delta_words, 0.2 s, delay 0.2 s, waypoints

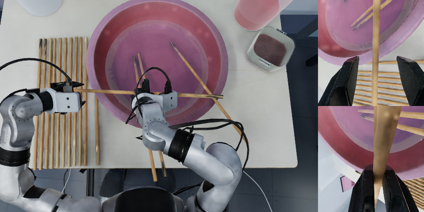R -16 622 176, -18 80 57, 7 59 -81, 8. L -177 622 167, 56 73 39, 4 45 -89, 46. Camera 859, 7 97 21, 100 -7 0

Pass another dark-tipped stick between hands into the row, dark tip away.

R left 1 near 1 tipaway 0 close 8 L right 8 down 8 away 5 tipaway 0
